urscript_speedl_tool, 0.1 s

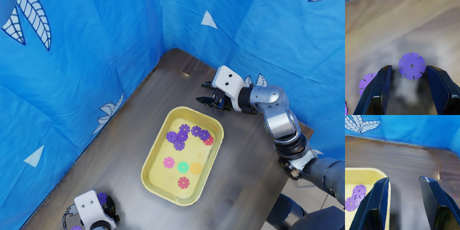R 76 610 255, -77 54 34, 41 1 91, 32. L -190 744 -2, -24 79 56, 92 -1 40, 40. Camera 755, 0 95 31, 100 0 0

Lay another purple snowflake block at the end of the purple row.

speedl(in_tool([0.000, 0.000, 0.000, 0.00, 0.00, 0.00]), a=5) # right
rq_move(155) # right
speedl(in_tool([0.037, 0.001, -0.042, 0.00, 0.00, 0.00]), a=5) # left
rq_move(128) # left
